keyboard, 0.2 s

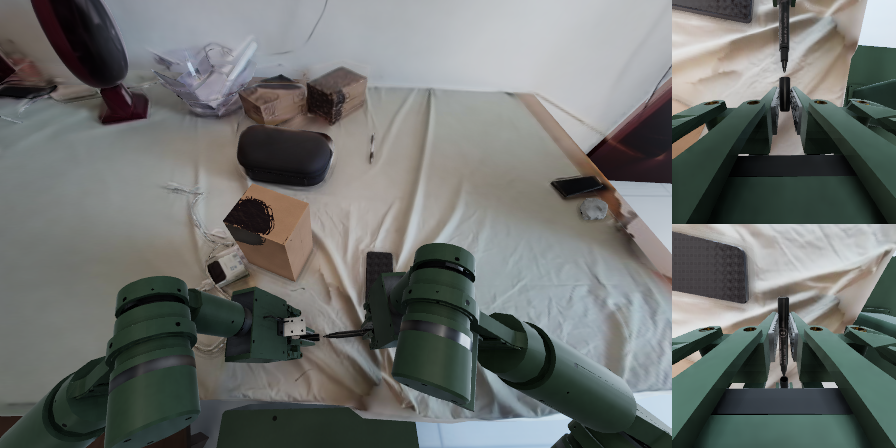R 91 567 93, -7 100 -1, 10 0 -100, 11. L -38 566 79, 36 93 4, 10 0 -99, 13. Camera 639, 3 84 53, 100 -4 0

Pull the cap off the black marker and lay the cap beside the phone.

R> x11 L> a12 s2 x13
